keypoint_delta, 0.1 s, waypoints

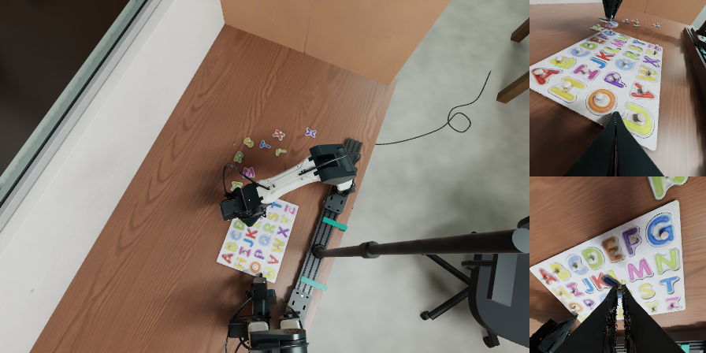R -44 1040 169, -8 100 -2, 64 6 76, 8. L -8 1097 -47, 1 47 88, 99 -13 6, 0. Camera 1115, 0 96 29, 100 0 0

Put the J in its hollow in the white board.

R487506443505501507501501489 L501506497504523486504524486
